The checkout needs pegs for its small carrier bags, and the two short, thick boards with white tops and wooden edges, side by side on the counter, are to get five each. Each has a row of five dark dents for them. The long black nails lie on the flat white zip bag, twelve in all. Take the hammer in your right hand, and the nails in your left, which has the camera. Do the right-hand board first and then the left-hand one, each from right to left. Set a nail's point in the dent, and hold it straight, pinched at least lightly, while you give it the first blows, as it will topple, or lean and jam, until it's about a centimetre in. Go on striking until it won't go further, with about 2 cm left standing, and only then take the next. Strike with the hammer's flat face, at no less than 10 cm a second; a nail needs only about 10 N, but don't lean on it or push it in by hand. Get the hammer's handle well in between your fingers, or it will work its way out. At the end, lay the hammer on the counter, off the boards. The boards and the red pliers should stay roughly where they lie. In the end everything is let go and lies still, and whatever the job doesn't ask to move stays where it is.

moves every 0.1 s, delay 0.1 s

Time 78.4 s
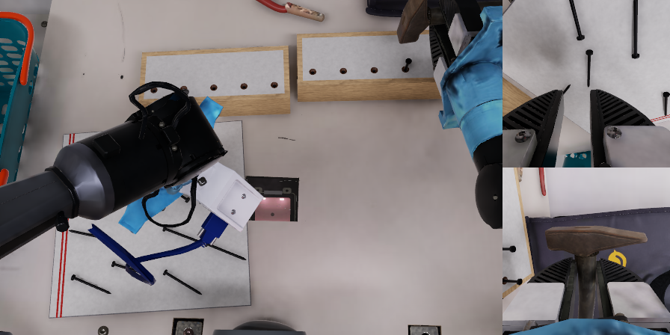C568 R543640353489519597507402520020 L461664313476594524444507417023

L498502494496502504500
L499502494496501503500
L499502494496501503500
L499502494497501503500
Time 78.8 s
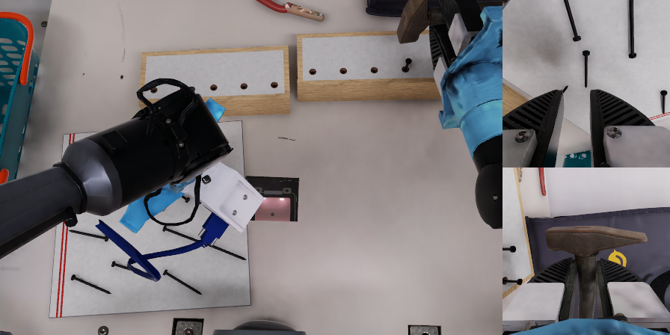C568 R543640353489519597507402520020 L461664313474594522443504418023

L499502495497501503500
L499501497
L500501499
hold
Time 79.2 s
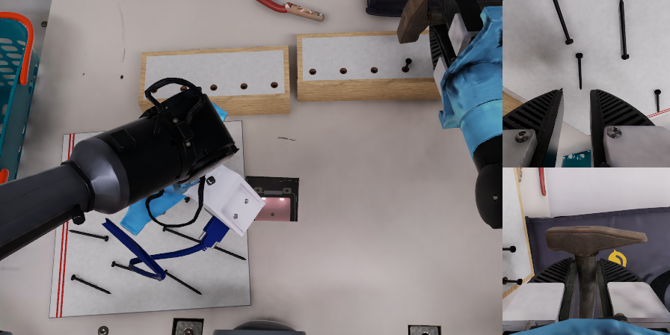C568 R543640353489519597507402520020 L460665311472594520443500418023

hold
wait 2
L500507500
L500514500
L500521500500500500492
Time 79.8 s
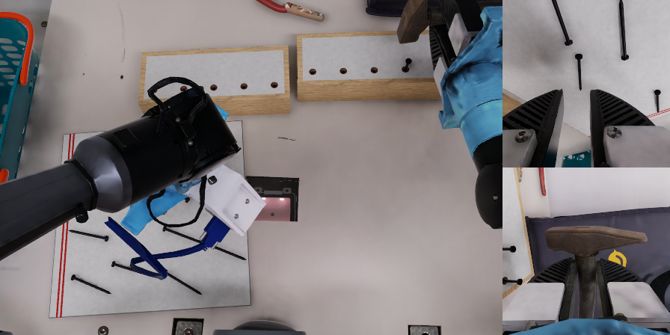C568 R543640353489519597507402520020 L460665311472594519443500418023

L499526500501500499492
L499523501501500499493
L499519501
L499513502
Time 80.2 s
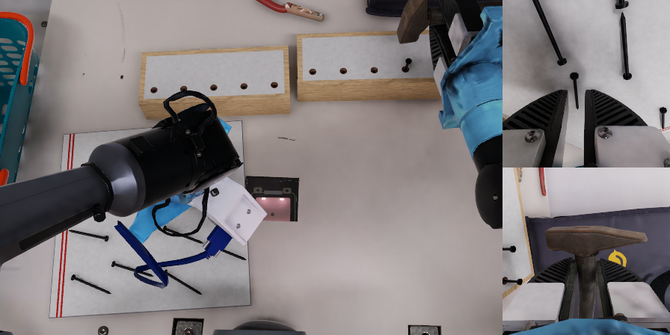C568 R543640353489519597507402520020 L461673311472594518442499418013

L499509502
L499505502
L498503502
L498503502
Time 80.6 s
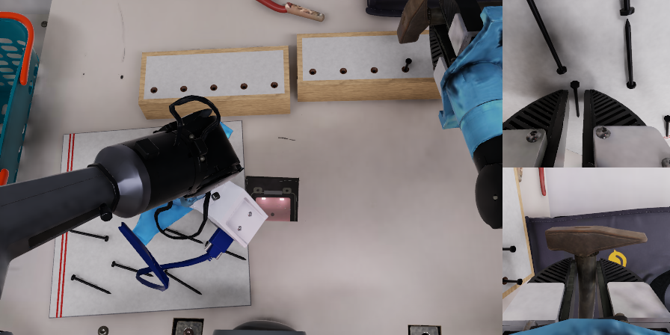C568 R543640353489519597507402520020 L461675311472594519442499418013

L498503502
L498504501
L498503501501499500487
L498503500500499501487
L497503498
L496503496
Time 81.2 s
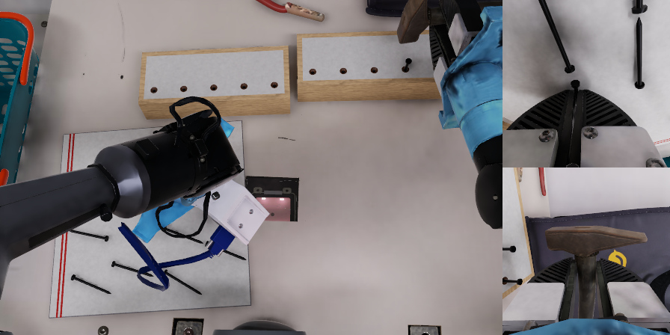C568 R543640353489519597507402520020 L461675312473594521442502419001

L497503496
L497503497
L497503497
L497502497
L499492498502499497499
L501481499506499493499
L508471503513494482499
L519461512520490472499
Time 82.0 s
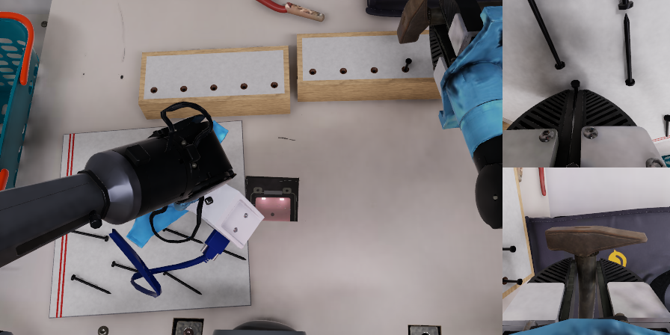C568 R543640353489519597507402520020 L460673310475594522443504418001

L529460518522485465499
L534460521522483461499
L537463523519482460499
L540464524517482459499
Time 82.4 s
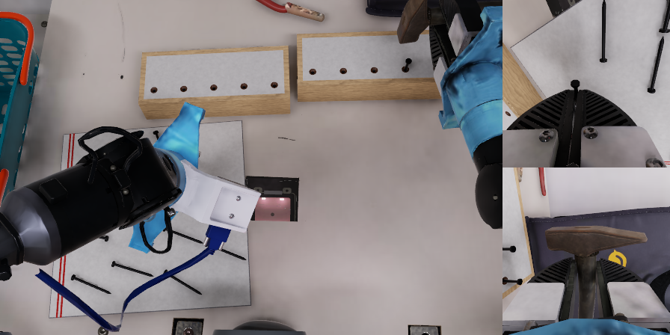C568 R543640353489519597507402520020 L466664314502592539464537415001

L543465526513482458499
L545465528511481457499
L547466529507482456499
L548467529505482455499
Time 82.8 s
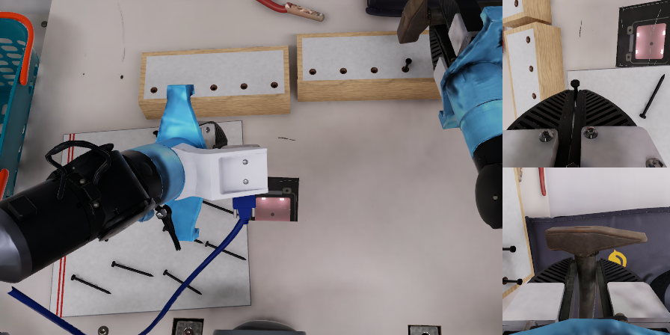C568 R543640353489519597507402520020 L478657320530580552502554416001

L548471530502484456499
L549475530498484455499
L549478531496486456499
L549479531494487456499
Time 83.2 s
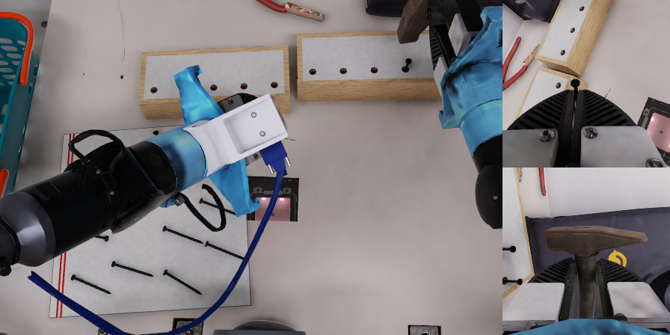C568 R543640353489519597507402520020 L493654328551563558541541419001

L546481530493490459499
L544481530494491461499
L536483526496494471499
L528486522499497481499
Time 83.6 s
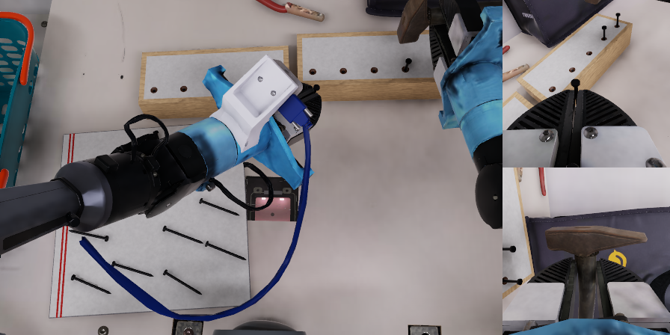C568 R543640353489519597507402520020 L506656335565548559563509423001

L518484516502499488499
L511481511503500492499
L508479509504500494499
L507478508505500495499
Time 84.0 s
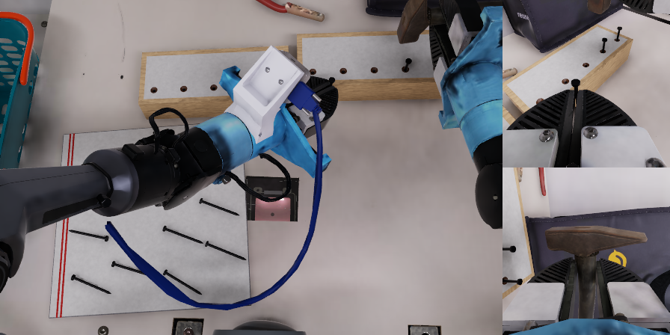C568 R543640353489519597507402520020 L510658337568545558565500424001

L506479508505500496499
L507479507505500496499
L505482506504500496499
L503487504503500497499
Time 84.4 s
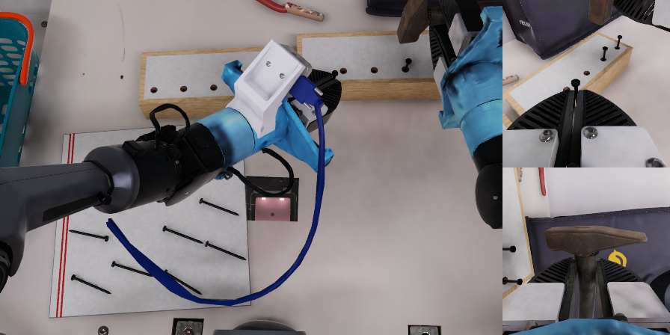C568 R543640353489519597507402520020 L512656338569542559565500424001

L501492502
L500494501
L500496500
L500498500
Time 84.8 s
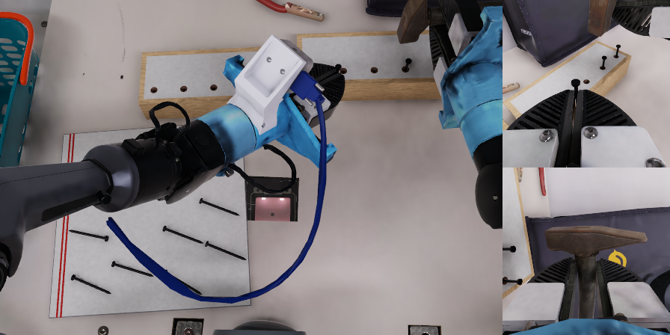C568 R543640353489519597507402520020 L512654339570540560565500424001

hold
hold
hold
R500497500 L506500504
R500495500 L512500508
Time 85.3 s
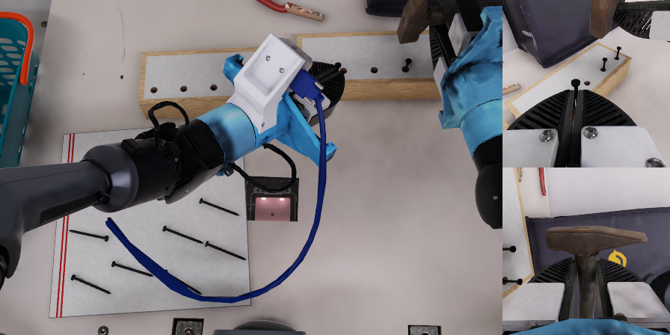C568 R543640353489519597507402520020 L512653339570539560565500424001

R498491500501499500490 L521503514
R497488500 L529510516
R494485501501498500490 L528515515498501503499
R490483502502498499490 L525517512498501503499
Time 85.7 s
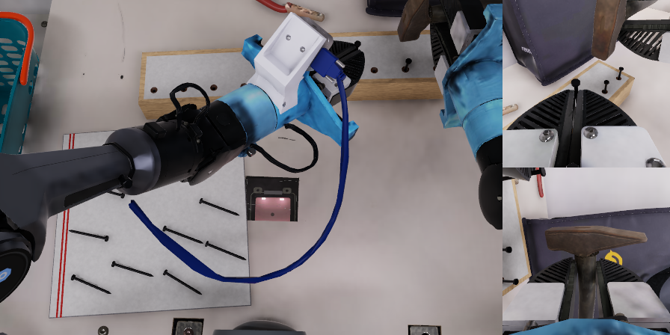C568 R542638353488519597508402520020 L519650345570536561566500425001

R484484502502498499490 L517518507497500503499
R480485501503498499490 L511517503497500503499
R477489501502497499490 L505517500497500503499
R477492501502497500490 L503516498498501503499
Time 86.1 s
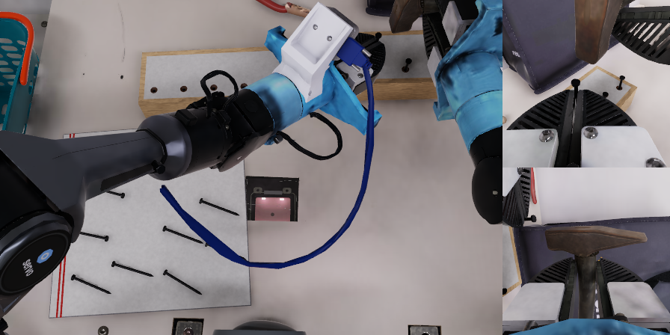C568 R539634353487517598507402518020 L525652348570537561566500425001

R481494501 L502517497498501502499
R485497502 L502517497
R491499502 L502515497
R495499503 L501514497
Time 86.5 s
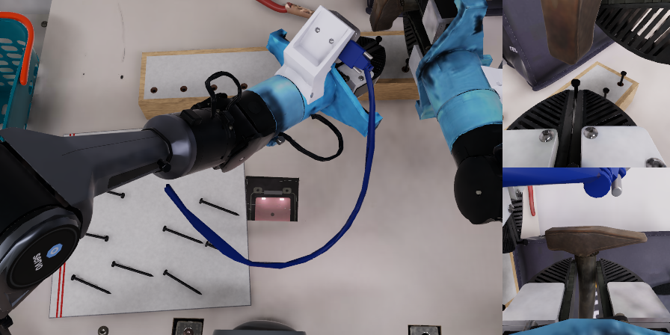C568 R533632353484516597507402518020 L525654349570538561566500425001

R503541496495501497490 L501513497
R509585489488502496490 L500513497
R501534495495500498490 L500512497
R491463504505498501490 L500512496
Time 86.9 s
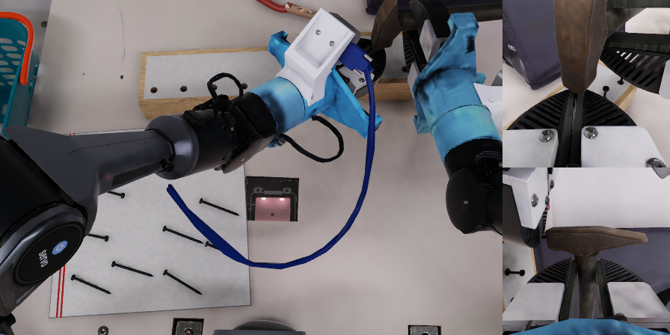C568 R535642352487519597507402520020 L525656349570538561566500425001

R488460505504496497490 L501505498
R491468505504498499490 L501505498
R501529496496500498490 L501508498
R508587487486501496490 L501510498
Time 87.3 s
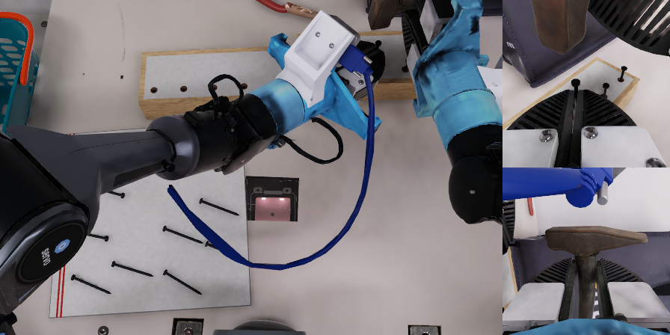C568 R533633353486515598507402516020 L525656348570538561566500425001

R501539494493500498490 L500509498
R491466504504497501490 L500507498
R488463504503496497490 L500507498
R491470504504497498490 L500507498
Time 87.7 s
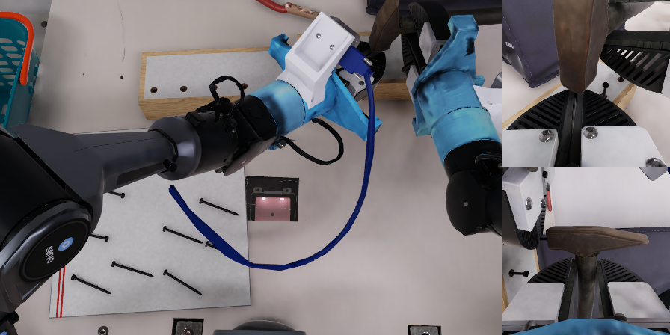C568 R534639352486519597507402520020 L525657349570538561565500424001

R501530496495500498490 L500509498
R509587487486502497490 L499510498
R502538494493500498490 L499510498
R491466504504498501490 L499510497
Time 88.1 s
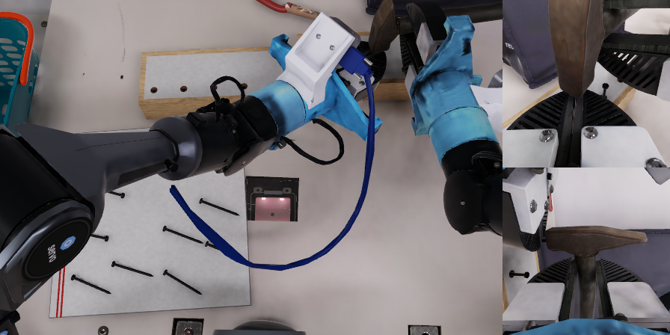C568 R535642352487519597508402520020 L526657349570537561565500424001

R488466503502496496490 L499510497
R491473504503498498490 L499510497498500503499
R502531495495500498490 L498511497498500503499
R509586487486501497490 L498513497498500503499
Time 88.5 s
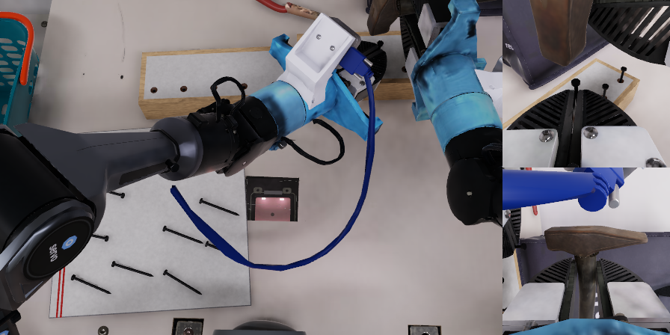C568 R533635353486516598506402517020 L526657349570537561565500424001

R502538494493500499490 L499513497498500502499
R491464504504498501490 L499512498
R489469503501496496490 L498512497498500502499
R491475504502497497490 L498512497497500503499
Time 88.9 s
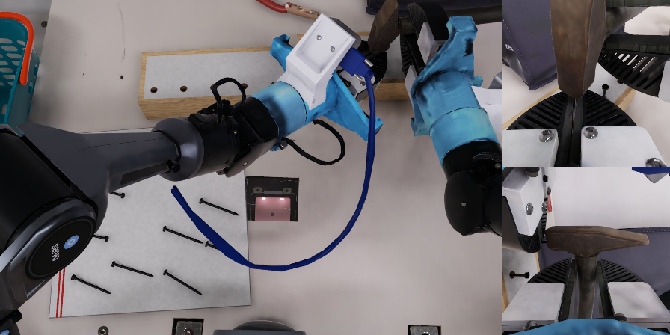C568 R534640352486519597507402520020 L526657349571536561565500424001

R495488502 L498512497497500503499
R496500500 L498512497497500503499
R497502500 L498512497497500503499
R497500501 L498511497498500503499
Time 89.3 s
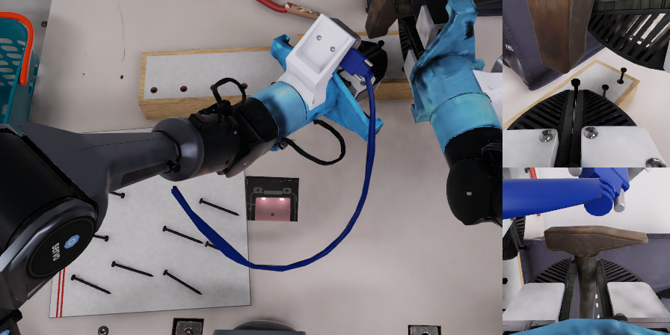C568 R533635353485517597506402518020 L526657349571536561565500424001

R497499501 L498510497498500503499
R498499501 L498510498498500502499
R499498501 L498509498498500502499
L498509498498500502499
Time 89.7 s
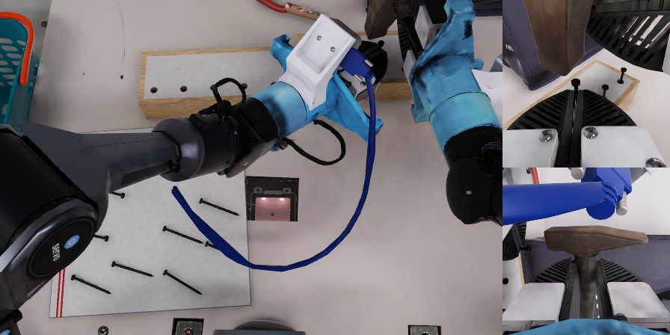C568 R532636353484518597505402519020 L526657349571536561566500424001

L498509498498500502499
L498510498498500502499
L498510498498500502499
L498509498498500502499
R500493500501500501490 L499506499498500502499
R500486499502500501490 L500502500
R500487499 L500499500498501502499
R500491500 L501495501
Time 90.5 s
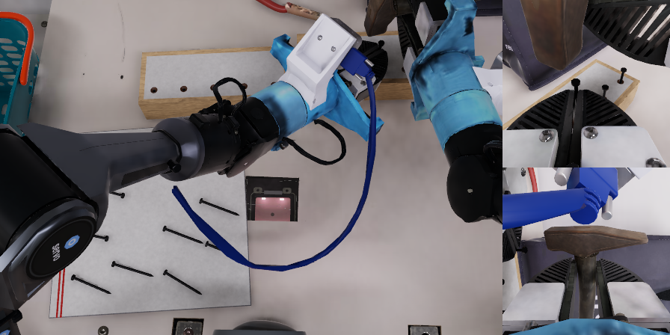C568 R532634353484517597506402518020 L526657349570536561566500424001

R500496500 L500494501
L499493500
L498492499
L498492497
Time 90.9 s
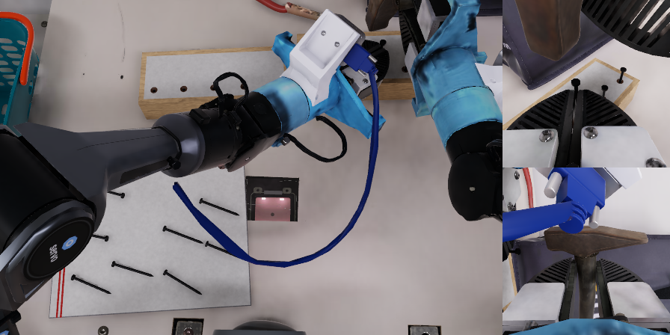C568 R532632354484516597506402517020 L527657349570539560565500424001

L498493497
L498494496
L498495496
L498495497
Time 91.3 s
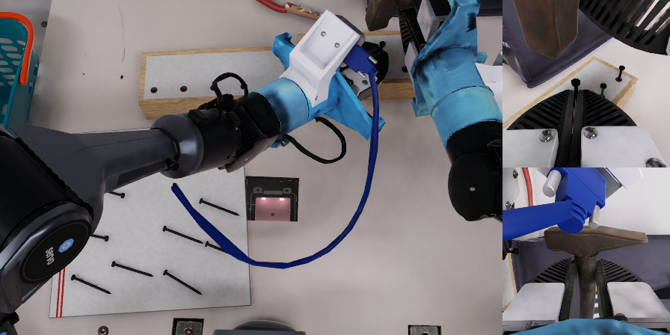C568 R532632354484516597506402517020 L526657348570540559565500424001

L499492500
L500491500
L500491500
L500491500
L500491500
L500492500
L501492500
